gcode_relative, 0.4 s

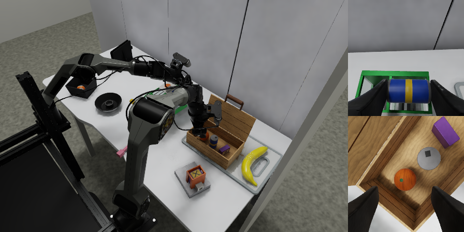R 406 -232 100, 32 -12 -94, -74 -65 -17, 69. L 518 -19 158, 77 -2 -64, -2 -100 0, 57. Camera -122 -603 836, 48 49 -73, 72 -70 0

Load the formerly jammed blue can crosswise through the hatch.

T1 G91 G1 X0.0 Y0.0 Z0.0 A0.0 B0.0 C0.0 S69.5
T2 G91 G1 X-0.1 Y0.0 Z-8.6 A0.0 B0.0 C0.0 S51.0
